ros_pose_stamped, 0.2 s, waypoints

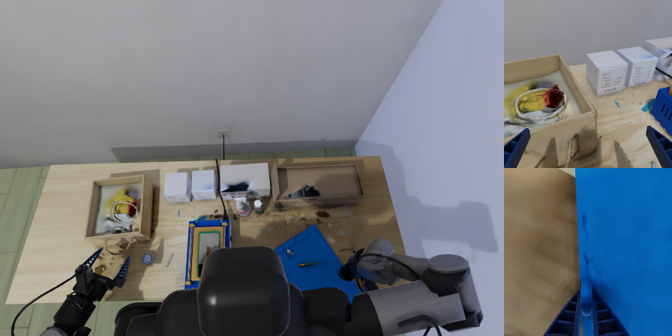R 158 -418 15, 0 0 -100, -44 90 0, 9. L 242 421 196, 91 -34 -25, -34 -94 3, 101. Camera 32 -46 1205, 45 -3 -89, -7 -100 -1
right_pose: {position: {x: 0.1576, y: -0.4182, z: 0.0151}, orientation: {x: -0.226, y: 0.974, z: 0.000, w: 0.000}}
right_gripper: {position: 0.0092}
left_pose: {position: {x: 0.2416, y: 0.4212, z: 0.1961}, orientation: {x: 0.781, y: -0.129, z: 0.599, w: 0.116}}
left_gripper: {position: 0.1010}

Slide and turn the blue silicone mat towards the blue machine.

right_pose: {position: {x: 0.1565, y: -0.4182, z: 0.0149}, orientation: {x: -0.226, y: 0.974, z: 0.001, w: -0.001}}
right_gripper: {position: 0.0000}
